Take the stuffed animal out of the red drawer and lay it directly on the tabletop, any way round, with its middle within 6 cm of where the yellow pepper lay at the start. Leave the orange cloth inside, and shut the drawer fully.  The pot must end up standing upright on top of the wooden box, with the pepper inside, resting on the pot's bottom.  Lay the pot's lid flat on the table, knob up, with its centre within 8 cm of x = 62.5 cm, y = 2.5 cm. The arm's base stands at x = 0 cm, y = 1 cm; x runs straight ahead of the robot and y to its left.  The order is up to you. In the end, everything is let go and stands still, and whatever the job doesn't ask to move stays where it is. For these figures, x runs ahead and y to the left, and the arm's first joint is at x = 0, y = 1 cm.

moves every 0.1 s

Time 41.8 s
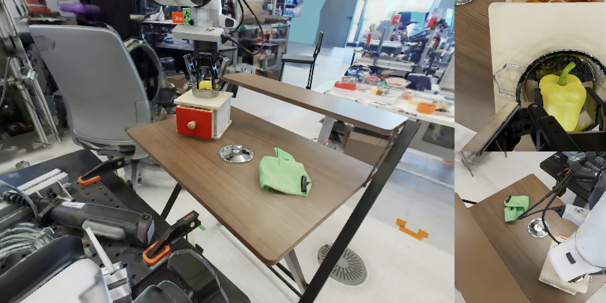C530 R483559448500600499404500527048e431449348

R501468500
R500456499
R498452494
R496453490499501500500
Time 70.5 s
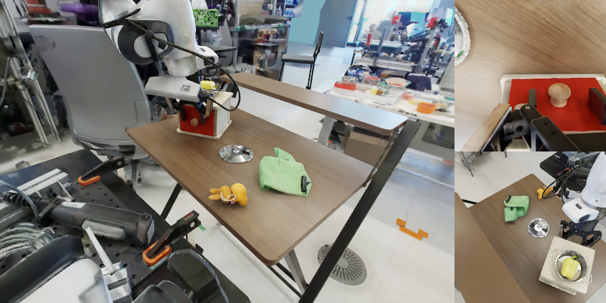C530 R476579423509595530404500528060e427437340

R503510505
R503509504
R503509504
R502506503
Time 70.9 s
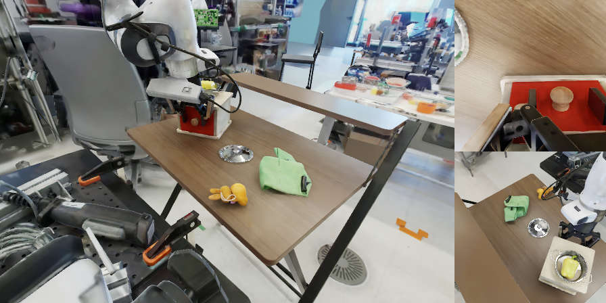C530 R476581424508595529404500528060e428438341

R501504502
hold
hold
R500497501
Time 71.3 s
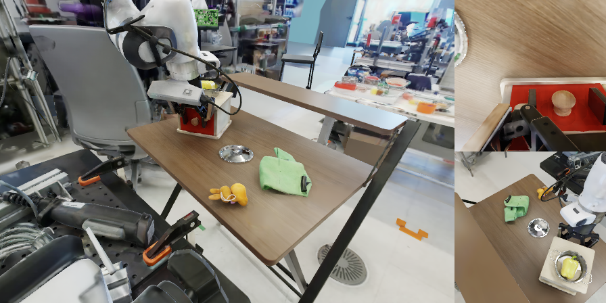C530 R476582424508595529404500528060e428439342

R500497501
R500497501
R500497501
R500497501
R500498500
R500498500
R499498499
R499498499
R499498499
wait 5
R499500498
R499500498
R497496490
R494492481
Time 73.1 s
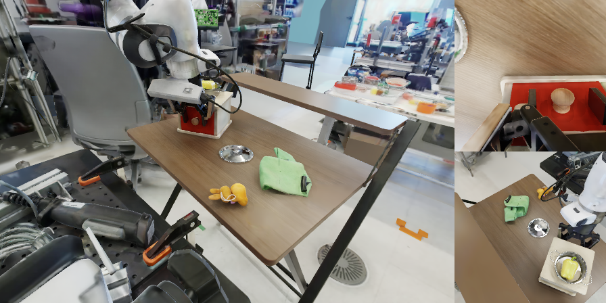C530 R476581424508595529404500528060e428438341

R491479472500500500529
R489467465500500500529
R490454465500500499526
R491446465500500499517
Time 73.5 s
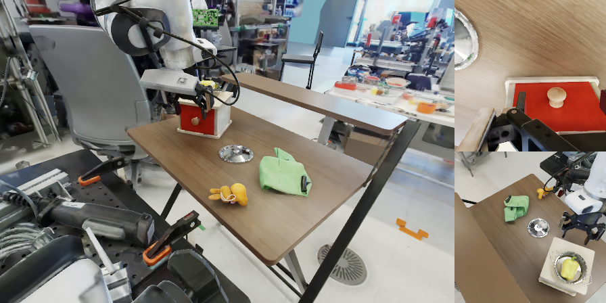C530 R475572418509595529404500529084e425431335

R491452470500500500508
R489461475
R490477481
R493491485
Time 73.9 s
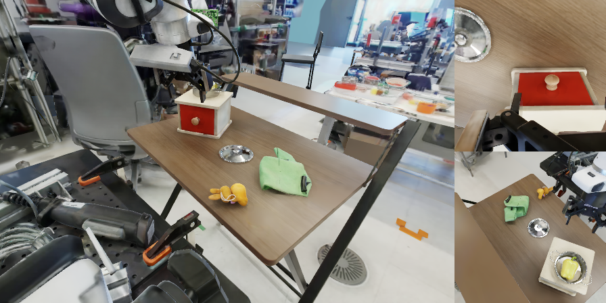C530 R473559413509595531404500529088e420423326

R495500489
R497504492
R499505494
R500504496
